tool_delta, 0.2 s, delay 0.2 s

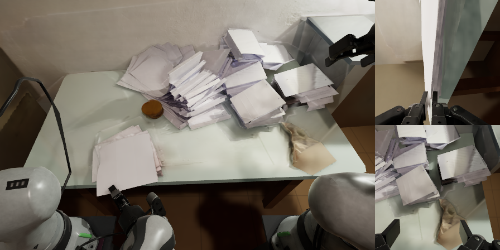R 409 313 453, 0 88 47, 100 1 -1, 88. L -248 689 257, -65 21 73, 13 98 -16, 10. Camera 715, 1 78 62, 100 -1 0

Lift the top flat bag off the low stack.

R500500500500500500501 L500500500500501500490
